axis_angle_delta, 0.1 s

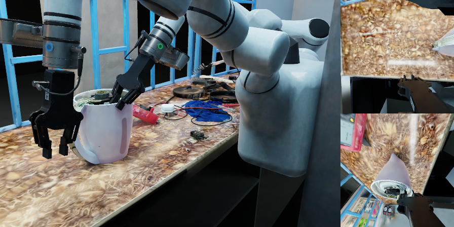R 289 311 161, 18 63 -76, -98 12 -13, 21. L 210 529 143, 0 19 -98, 0 -98 -19, 27. Camera -244 780 372, 59 -74 -32, -78 -62 0

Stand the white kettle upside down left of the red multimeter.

right position: -0.3 -0.7 1.1; rotation: -0.96 0.20 0.19 0.3; gripper: 2.2
left position: 0.0 0.0 0.0; gripper: 2.6
